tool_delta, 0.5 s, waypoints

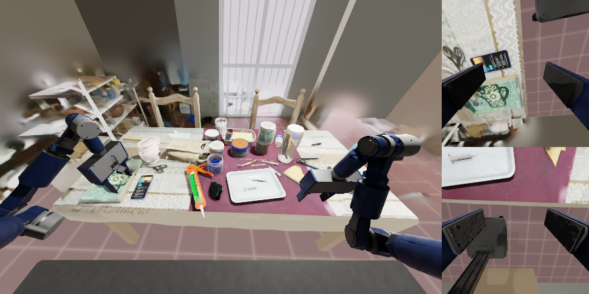R 364 512 312, 1 99 15, 100 -1 1, 86. L -440 522 393, 0 100 1, -15 1 -99, 86. Base. Camera 719, 0 63 78, 100 -1 0

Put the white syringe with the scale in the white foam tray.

R500500500 L500500500500500500500 B523496500
